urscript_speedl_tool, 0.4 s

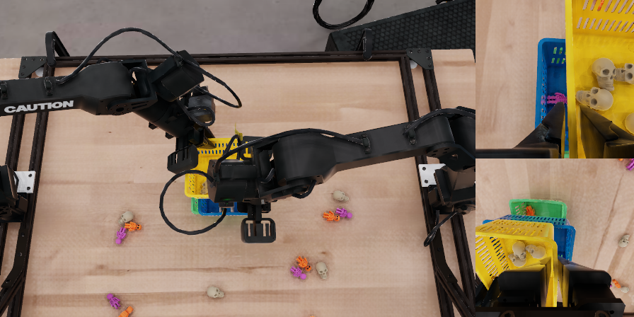R 2 840 250, -30 94 13, 2 15 -99, 5. L -62 837 356, 58 81 -10, 2 -13 -99, 5. Camera 1006, -1 93 36, 100 1 0

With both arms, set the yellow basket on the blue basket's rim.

speedl(in_tool([-0.001, -0.001, 0.000, 0.03, -0.01, 0.00]), a=5) # right
rq_move(161) # right
speedl(in_tool([0.001, 0.003, -0.002, 0.00, 0.02, 0.02]), a=5) # left
rq_move(160) # left
